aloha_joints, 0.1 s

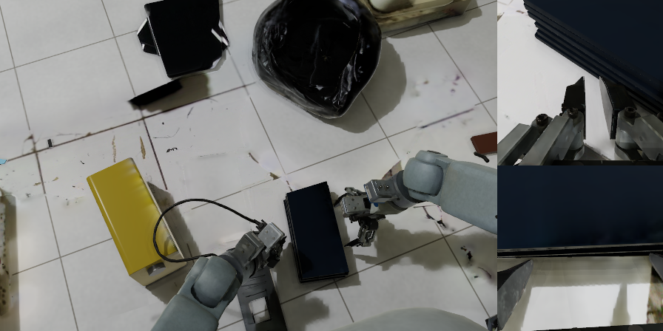R joints -29 36 -49 65 17 6 -40, 366 -297 38, 6 45 -89, 99 -13 0, 100. L joints 54 -80 19 -69 1 20 19, 384 -153 50, 33 -63 -70, -89 -46 1, 13. Camera 102 23 1195, 39 -12 -91, -31 -95 0
[0.936, -1.400, 0.329, -1.200, 0.011, 0.351, 0.329, 0.13, -0.501, 0.623, -0.862, 1.127, 0.297, 0.112, -0.704, 0.99]

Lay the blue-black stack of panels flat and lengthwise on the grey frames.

[0.924, -1.431, 0.344, -1.135, 0.010, 0.320, 0.312, 0.12, -0.504, 0.651, -0.866, 1.127, 0.292, 0.082, -0.689, 1.00]
